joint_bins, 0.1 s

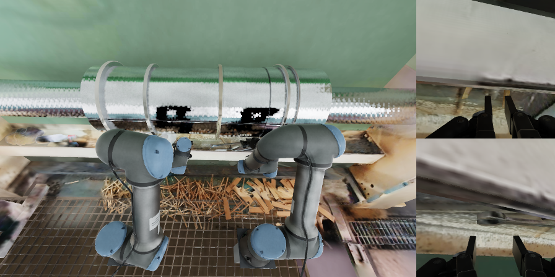R joints -88 -126 -127 32 109 -197, 624 -319 51, 70 36 -61, -46 89 0, 42. L joints -103 -119 -123 7 108 158, 588 114 44, 60 18 -78, -24 97 4, 16. Camera -103 -60 942, 64 0 -77, 1 -100 2

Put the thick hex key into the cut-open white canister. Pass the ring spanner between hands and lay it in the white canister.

132 132 126 119 118 131 123 129 127 129 127 127 128 48
